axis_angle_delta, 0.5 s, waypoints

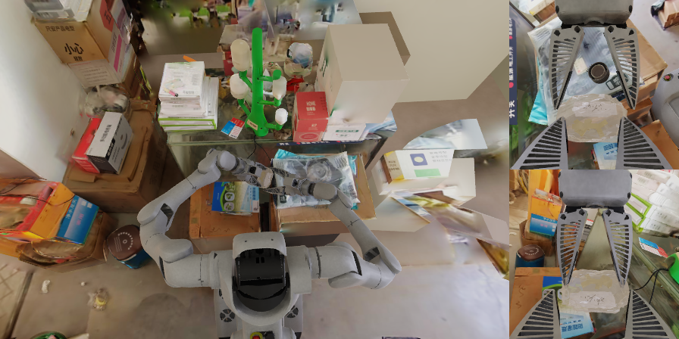R 486 -86 12, 48 72 -50, 87 -34 35, 103. L 501 -51 15, 12 -54 -83, -87 34 -35, 78. Camera -139 20 1303, 47 -3 -88, -6 -100 -1

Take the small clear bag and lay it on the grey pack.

right position: 0.2 -0.2 -0.1; rotation: -0.20 -0.69 -0.70 0.2; gripper: 8.3
left position: 0.0 0.0 0.0; gripper: 7.4
